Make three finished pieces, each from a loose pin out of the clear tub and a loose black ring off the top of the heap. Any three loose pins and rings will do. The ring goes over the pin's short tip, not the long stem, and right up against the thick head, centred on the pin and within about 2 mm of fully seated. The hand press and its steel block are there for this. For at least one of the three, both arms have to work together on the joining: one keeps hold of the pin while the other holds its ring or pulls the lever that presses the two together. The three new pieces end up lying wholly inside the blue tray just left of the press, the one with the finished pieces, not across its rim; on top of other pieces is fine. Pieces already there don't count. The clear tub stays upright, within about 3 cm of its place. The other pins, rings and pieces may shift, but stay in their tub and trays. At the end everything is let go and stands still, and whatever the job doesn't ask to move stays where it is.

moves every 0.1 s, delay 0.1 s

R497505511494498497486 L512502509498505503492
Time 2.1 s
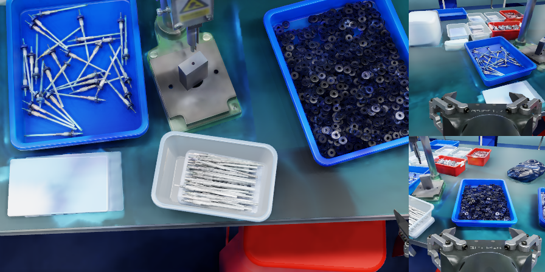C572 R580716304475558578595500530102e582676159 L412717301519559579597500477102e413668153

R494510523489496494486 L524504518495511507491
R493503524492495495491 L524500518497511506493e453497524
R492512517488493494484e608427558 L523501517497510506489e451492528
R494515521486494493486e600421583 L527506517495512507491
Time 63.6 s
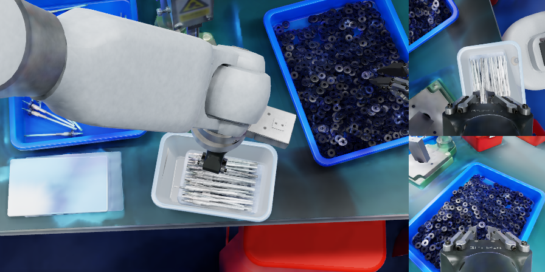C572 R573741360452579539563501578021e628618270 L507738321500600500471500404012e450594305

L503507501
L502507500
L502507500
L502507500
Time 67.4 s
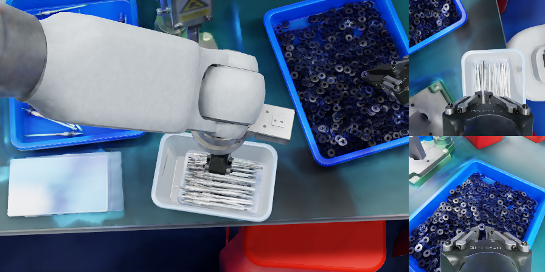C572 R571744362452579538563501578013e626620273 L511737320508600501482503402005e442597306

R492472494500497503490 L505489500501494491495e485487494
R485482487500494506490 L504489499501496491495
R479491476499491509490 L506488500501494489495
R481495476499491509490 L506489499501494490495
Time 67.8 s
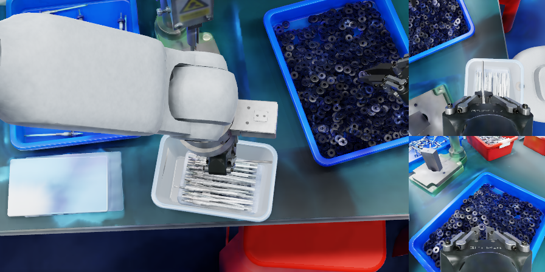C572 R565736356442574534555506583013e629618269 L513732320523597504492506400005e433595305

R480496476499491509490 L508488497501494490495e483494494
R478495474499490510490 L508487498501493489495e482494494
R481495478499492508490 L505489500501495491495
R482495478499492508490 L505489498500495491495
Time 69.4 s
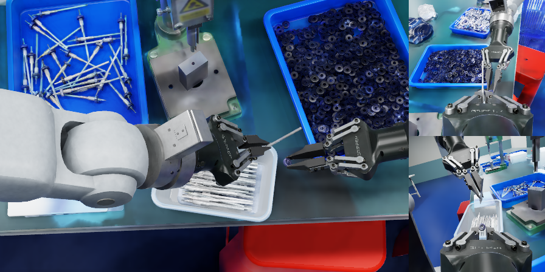C572 R532726317406533490498524597013e626630275 L526714320569568526532504405005e401606298

R483492499 L507487500501494489495
R481488497 L507489498501495490495
R488492498 L504494498500497495495
R490494500 L501497499
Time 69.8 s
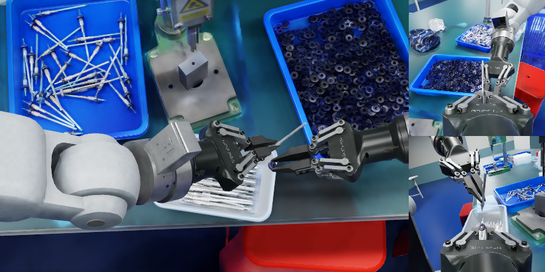C572 R526723316406533489497524597013e625629276 L529710319575558532539500408005e398611297

R490494502 L500498501
R490493501
R491493501
R492494501
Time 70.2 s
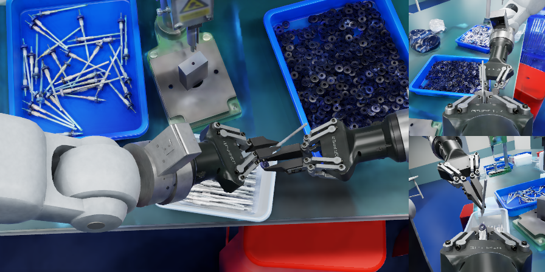C572 R523722316406533489497525597013e624628277 L529710319575558532539500408005e398612297

R492495502
R493495502e495496506
R493495501
R494496500
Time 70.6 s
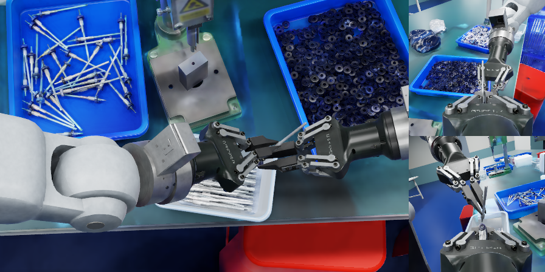C572 R521720317406533489497524597013e624627278 L529710320575558532540500408005e398612297

R496497500
R498498501
R499499501
hold
R499499501
R498499501
hold
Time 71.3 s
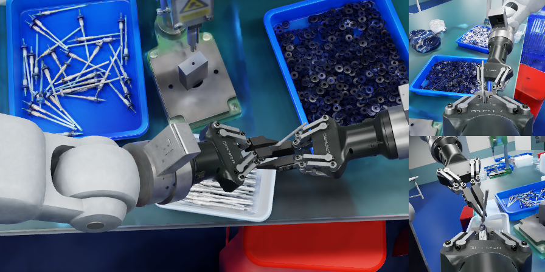C572 R520720316406533488497524597013e623626278 L529710320575558532540500408005e398612297

hold
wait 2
L499502499
L498504498
L496506497
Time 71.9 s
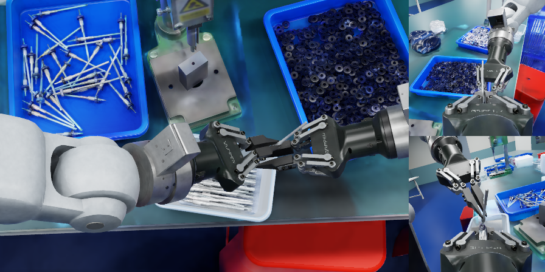C572 R520720317406533488496524597013e623626279 L529710320575557533540500408005e397612297

L496506498
L496506498
L496505498
L496506498
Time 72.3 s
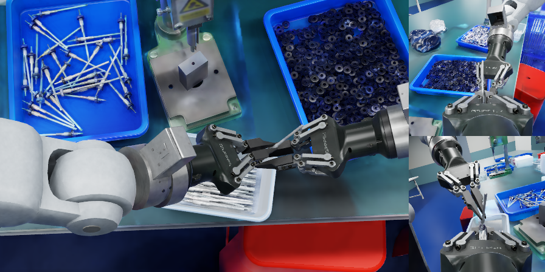C572 R520720317406533488496524597013e623626279 L527711319575557533540501408005e397612297

L496507497
L496508497
L497505498
L499503499
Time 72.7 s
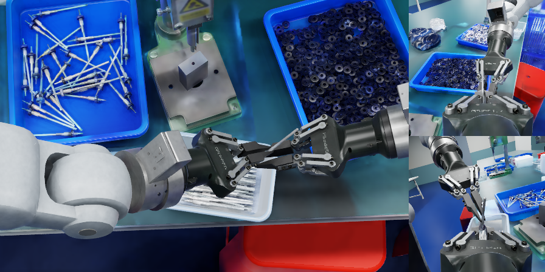C572 R520720317406533488496524597013e623626279 L526713319575557533540500408005e396613297

L499502500
L499502500
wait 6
L498503499
L497505498
L496506498
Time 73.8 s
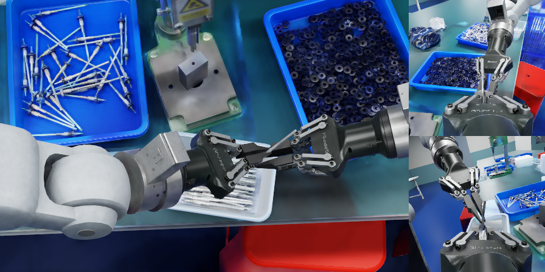C572 R520720317406533488496524597013e623626279 L525714318575558532539500408005e396614296

L496506499
L495507498
L495508497
L495508498
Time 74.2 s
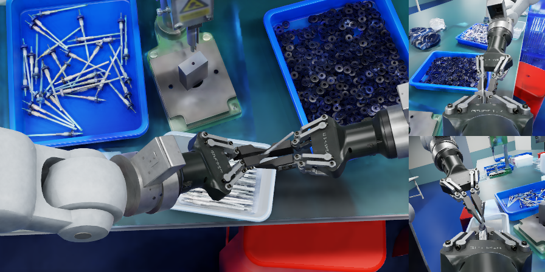C572 R520720317406533488497524597013e623626279 L525715318576556533539500408005e395615296

L495507498
L495506498
L496506499
L496506499
L496506499
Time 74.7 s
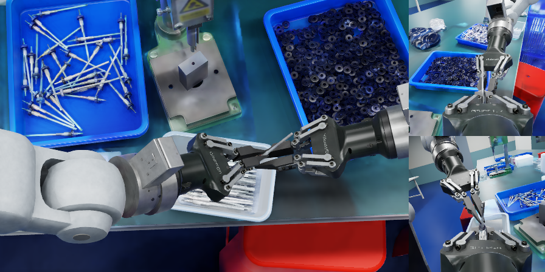C572 R520720317406533488496524597013e623626279 L525716318576557533539500408005e395615296

L498503499
L498503499
L498503499
L498503499
L498503499
L498503499
L498503499
L498503499
L498503499
L498503499
R500500500500500500514 L499501500
R500500500500500500509 L500500500
R501500500500500500506
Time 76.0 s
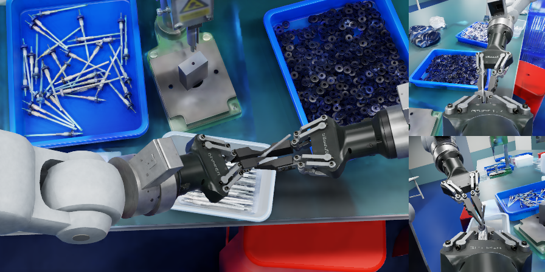C572 R519719317406532489496524597021e623626279 L523718317574559532540500408005e395615296

R502503498 L504494502
R516503499 L502488504500500501495
R531502500 L500482506500501502495
R540503504 L500477507500502502495
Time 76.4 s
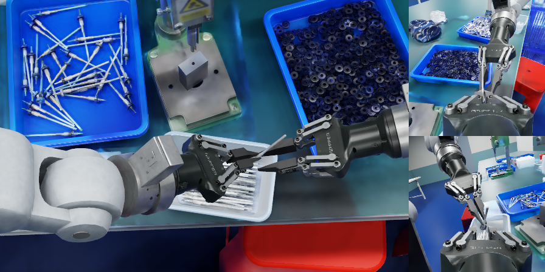C572 R523719316406532487495524597021e624626278 L522717318573561532540500408005e395613296

R524502504 L500486505
R517501504 L488493503500501503495
R519498502 L472501500498501507495
R524498505 L467500503497500508495
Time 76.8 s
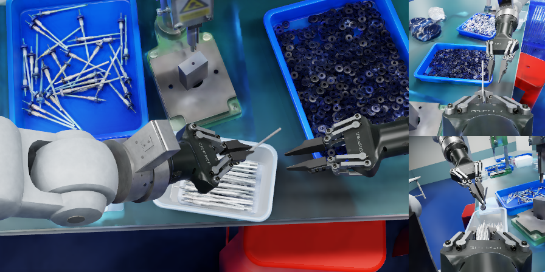C572 R534718317406532488496524597021e627626273 L515714319568567529539501408005e392607292

R517499504 L480498501498501505495
R516499503 L479499502499501505495e487495487
R519498502 L471502501498501507495e485494483
R523498504 L468501503497501507495
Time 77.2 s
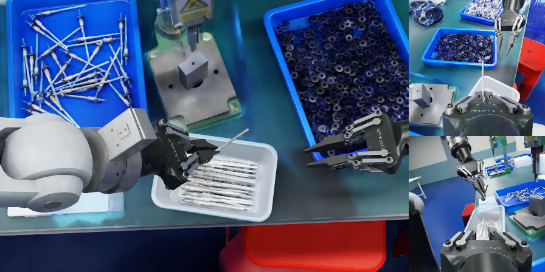C572 R541717317406532488496524597021e628625271 L503716319561575525538500407005e387603286

R516499504 L480499503499501504495
R507500503 L478500507499500505495
R502501501 L471503505497501508495
L467502510498501508495
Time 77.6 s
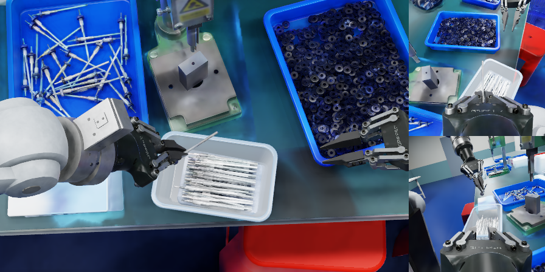C572 R544717318406532488496524597021e629625270 L493718319555581521536500407005e384600282

L481500508500501505495
L482502512499500504495
L475505514498501506495
L469506520499501507495
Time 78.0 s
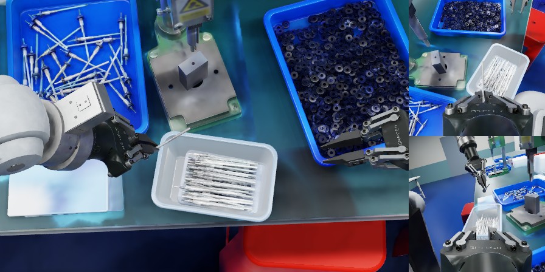C572 R545717318406533488496524597021e629625270 L483720322547586518536500407005e383597279

L483502513500501504495
L485504516500500504495e510489505
L480507519498501505495e515488509
L474508526499501506495
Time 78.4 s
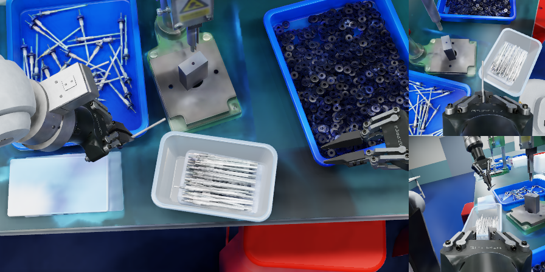C572 R545717318406533488496524597021e629625270 L473723327540590515535500406005e385595280

L483504520500501504495
L484505518499501504495
L480508520499501505495
L475510526499500506495e519494513
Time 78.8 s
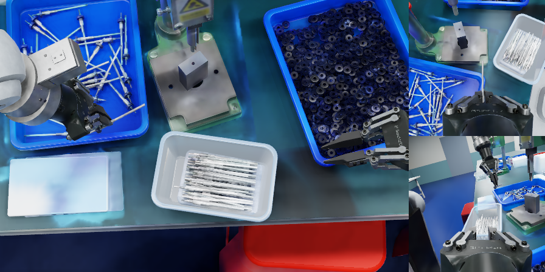C572 R545717318406533488496524597021e629625270 L464727335534593512534500406005e389593283

L484506518499500504495e517493511
L484505520499501504495
L479509521498502505495
L475511527499501506495
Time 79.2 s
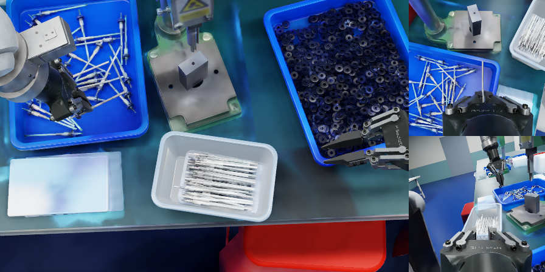C572 R545717318406533488496524597021e629625270 L454732343526596508533499405005e396592288

L485505518500500504495
L490510514500500503495
L491517512499501502495e514508514
L490519512499501502495e514510514
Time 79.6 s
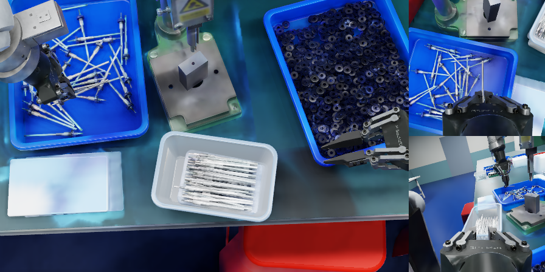C572 R545717318406533488496524597021e629625270 L448737349521598506533499406005e400595293

L495508509
L501507505
L504510503
L504512502
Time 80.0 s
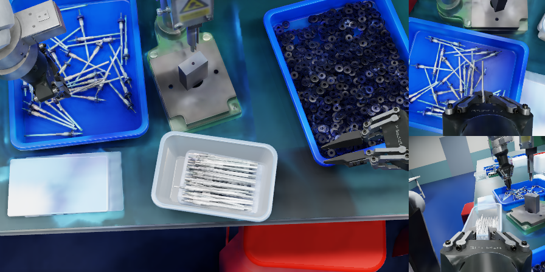C572 R545717318406533488496524597021e629625270 L445743350519598506533499406005e403598296

L505508503
L505506503
L505504503
L504504503
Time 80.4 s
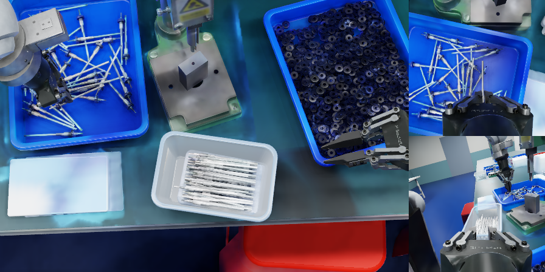C572 R545717318406533488496524597021e629625270 L445746350519598506533499406005e403600297

L505503503
L505504503
L505503503
L505500503
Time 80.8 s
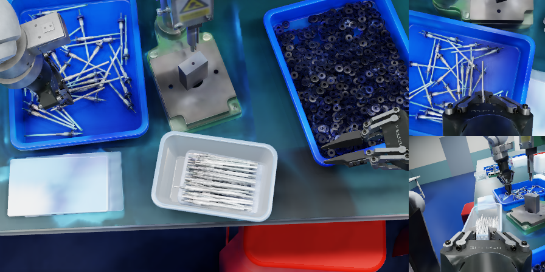C572 R545717318406533488496524597021e629625270 L445748350519598506533499406005e404602298

L505498503
L505498503
L505498503
L505498503
L503499502
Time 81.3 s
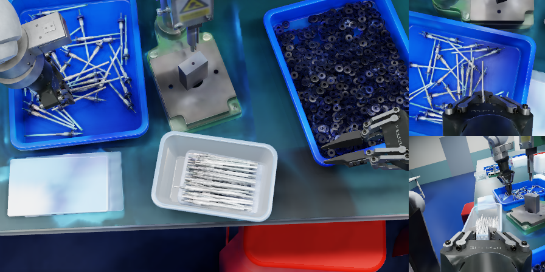C572 R545717318406533488496524597021e629625270 L446748351519598506533499406005e404602298

hold
hold
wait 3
L500500500501500500514
L500500500500500500506
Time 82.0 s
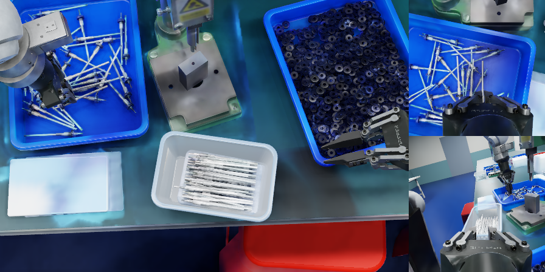C572 R545717318406533488496524597021e629625270 L446748351519598507532500405006e404602298

L501500498
hold
hold
hold
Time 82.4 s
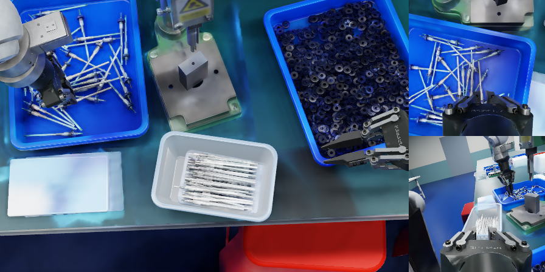C572 R545717318406533488496524597021e629625270 L446748351519598506532500405011e403601297

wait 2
L493485497500500500504
L487470495
L483462497501500500508
L484464494500500500506
L484465493500500500509
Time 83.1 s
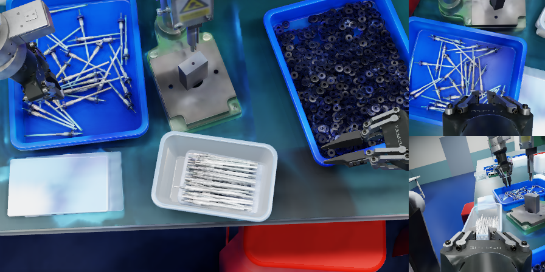C572 R545717318406533488496524597021e629625270 L441735349519598507532500405018e399593291

L484464494500500500507
L490479495
L496494499
L498502497
